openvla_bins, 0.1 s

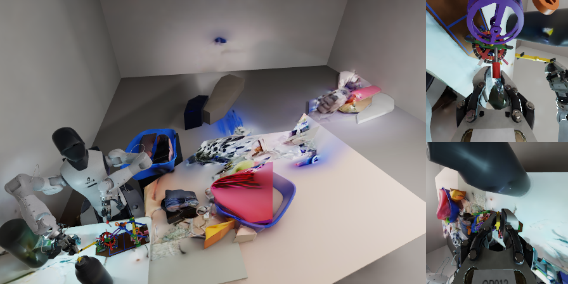R -822 661 1286, 65 74 18, -76 64 12, 7. L -767 566 1531, 6 99 -12, 2 -12 -99, 17. Camera 1658, 0 -78 -62

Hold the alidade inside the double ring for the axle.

135 128 132 133 147 126 0 128 128 128 128 128 128 0
